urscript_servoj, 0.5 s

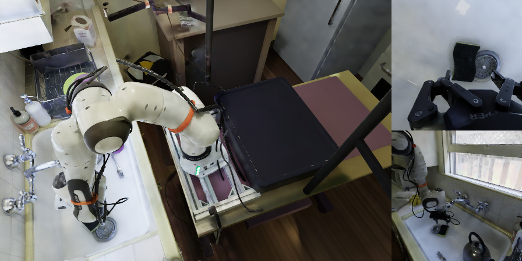R joints 10 44 -4 -126 22 173 -55, 507 28 -87, 1 2 -100, -64 77 1, 81. Camera 169 523 1079, -19 -54 -82, -95 33 0
servoj([0.1703, 0.7731, -0.0619, -2.2045, 0.3889, 3.0112, -0.9598])
rq_move(0)

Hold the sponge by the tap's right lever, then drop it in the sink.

servoj([0.1459, 0.8229, -0.0430, -2.1640, 0.3838, 3.0301, -0.9808])
